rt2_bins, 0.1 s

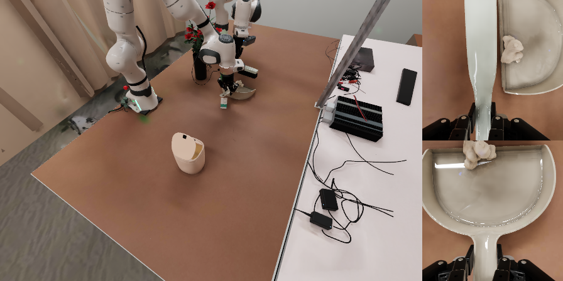R 445 -240 66, 2 20 -98, 100 -9 0, 34. L 369 9 123, -1 -16 -99, -14 -98 16, 23. Camera 816 -1084 770, -32 52 -79, 87 49 -3

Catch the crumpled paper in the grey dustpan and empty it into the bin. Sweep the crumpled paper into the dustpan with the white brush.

0 128 128 128 128 128 128 255 128 128 128 128 128 128 254
